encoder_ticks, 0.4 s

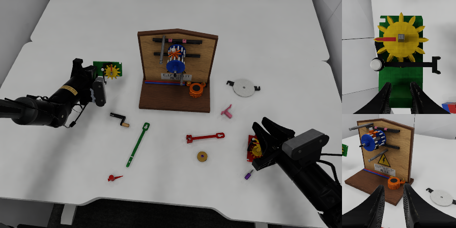R joints -14 70 -10 -56 -58 27, 285 -219 218, 84 52 -17, 53 -85 0, 18. L joints -6 111 -44 1 -42 90, 476 245 117, 92 -13 -38, -37 6 -93, 18. Camera 16 -43 702, 50 5 -87, 10 -99 0
1887,2847,1930,1410,1383,2358,18,1976,3308,1542,2063,1574,3072,18

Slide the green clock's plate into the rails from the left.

1887,2847,1930,1410,1383,2358,19,1899,3363,1506,2108,1308,3052,0
